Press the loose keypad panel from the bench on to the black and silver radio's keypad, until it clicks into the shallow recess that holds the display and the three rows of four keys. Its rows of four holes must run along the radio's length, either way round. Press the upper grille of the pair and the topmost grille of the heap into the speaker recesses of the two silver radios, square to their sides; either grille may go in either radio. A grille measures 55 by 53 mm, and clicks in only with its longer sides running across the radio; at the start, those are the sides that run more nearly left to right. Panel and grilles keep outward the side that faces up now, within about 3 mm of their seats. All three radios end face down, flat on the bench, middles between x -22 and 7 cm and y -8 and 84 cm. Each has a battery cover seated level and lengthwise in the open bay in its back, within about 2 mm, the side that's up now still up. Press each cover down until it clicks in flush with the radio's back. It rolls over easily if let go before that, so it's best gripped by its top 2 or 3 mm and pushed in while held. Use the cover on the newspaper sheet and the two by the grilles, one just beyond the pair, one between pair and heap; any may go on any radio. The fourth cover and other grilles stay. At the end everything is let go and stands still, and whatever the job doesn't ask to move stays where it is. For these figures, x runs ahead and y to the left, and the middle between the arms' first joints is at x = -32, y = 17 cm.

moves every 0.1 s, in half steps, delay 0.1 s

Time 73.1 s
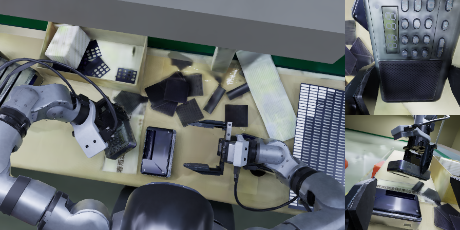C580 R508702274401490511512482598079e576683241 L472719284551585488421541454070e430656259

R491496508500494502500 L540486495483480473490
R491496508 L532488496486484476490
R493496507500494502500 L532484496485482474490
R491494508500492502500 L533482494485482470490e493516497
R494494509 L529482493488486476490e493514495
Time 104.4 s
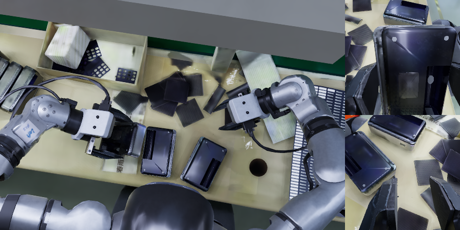C580 R525714287424561480469492595034e571666256 L479706275577559478477493403070e425658248

R503506518512492486500 L467518508505500517490
R503508518511490484500 L463518509507500517490
R503506520511490484500 L463518511507500517490
R503504518512492488500 L467514510505498515490
R505504517512492486500 L469514508505500515490
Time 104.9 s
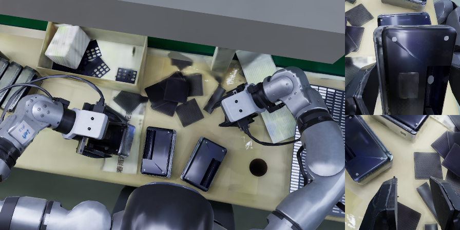C580 R526717289432570478460490591034e568665259 L473710276569569479476494403070e424658247

R505506517512490486500 L467516508507500517490
R502506520513490483500 L463518509507500517490
R503506520513490483500 L461518509507500519490
R503504518510494488500 L469512508504500513490
R503504518510494486500 L468512506505500515490
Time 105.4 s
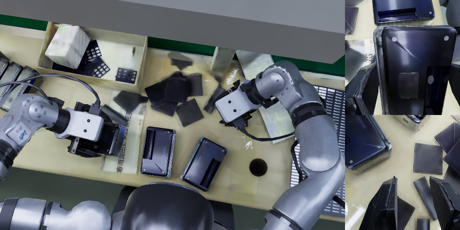C580 R526719291441578477452489587034e565665261 L467713277561577480474496404070e424657246

R503504520512492486500 L467514508507500515490
R503506520513488481500 L463516509507500519490
R503506520513490481500 L461516509509500519490
R503506520515488481500 L461516507510502521490
R503506520515488481500 L461518509510502521490
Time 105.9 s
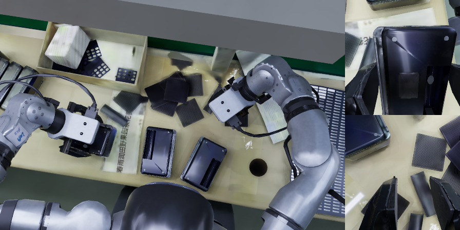C580 R526721293452585478443489582034e562664263 L461716277550585482471498404070e424657245

R502508520515488479500 L461518509508502521490
R503504520513490483500 L467514508507500519490
R505506519513490481500 L467514508507500519490
R505506519513490481500 L468514506509500519490
R504504522515490481500 L470516505509502519490
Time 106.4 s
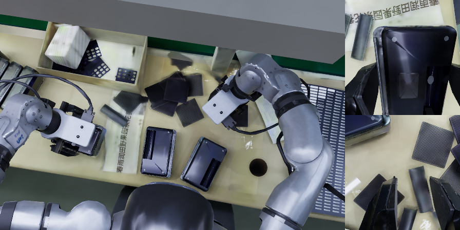C580 R526724295465592481434490575034e559662265 L455719278537592486467499406070e424657244

R505504519513492483500 L472514505507500517490
R503504518513490481500 L474514505507502519490
R503504518513488481500 L476514504509502519490
R503504520513488479500 L476514504509502519490
R505504519513490481500 L478512504509502517490
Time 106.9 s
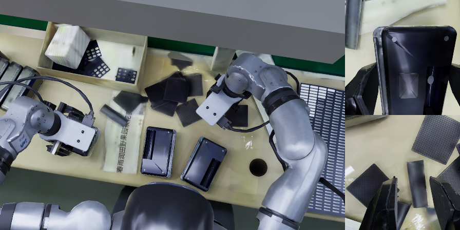C580 R526726297478596485427494568034e556661267 L451722279525596491463501407070e424657244

R505500517510494488500 L482508503506500513490
R505498515508496490500 L488510502504498509490
R502496514507496493500 L490512502503496506490
R505496515509498492500 L490514502501496506490
R505494515509498492500 L492514501
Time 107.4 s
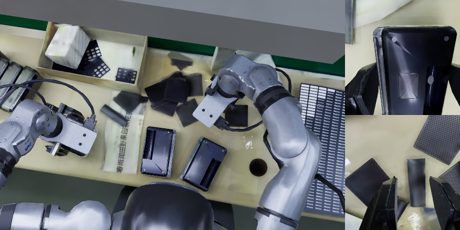C580 R527728298486598487423497563034e553661268 L449723280519598494460502408070e424657243

R503496516508498490500 L492516499501498506490
R502496514506496491500 L492516499
R502496514506496491500 L491516497
R505496515509496492500 L489516498501498506490
R505496517509498492500 L490516500501498506490
